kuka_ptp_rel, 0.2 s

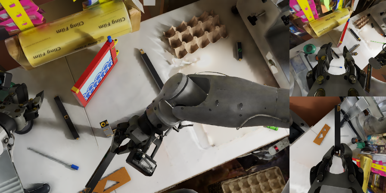R joints 55 -55 -43 -108 -39 -36 -24, 344 25 219, -11 81 -58, 69 48 54, 18. L joints 99 57 -106 -100 -57 -19 -20, 531 162 316, 60 -55 -58, -57 -80 16, 31. Camera 200 2 1063, 28 -12 -95, -39 -92 0

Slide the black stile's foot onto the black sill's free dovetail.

R: PTP_REL {A1 5.22, A2 -2.31, A3 -2.71, A4 0.42, A5 -6.63, A6 -2.64, A7 1.38}
R: GRIP(3.2)
L: GRIP(31.5)
